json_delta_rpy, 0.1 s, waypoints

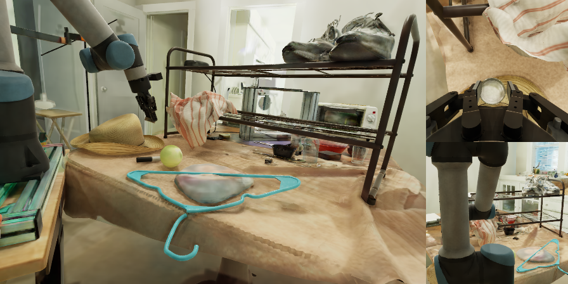R 386 240 111, 35 6 -94, 19 -98 1, 41. Camera 183 -666 232, 47 85 -23, 88 -46 8

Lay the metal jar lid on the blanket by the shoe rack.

{"arm": {"position": {"x": -6.6, "y": 40.0, "z": -5.1}, "rotation": {"roll": 0.6, "pitch": -0.9, "yaw": -0.6}, "grip": 0.01}}
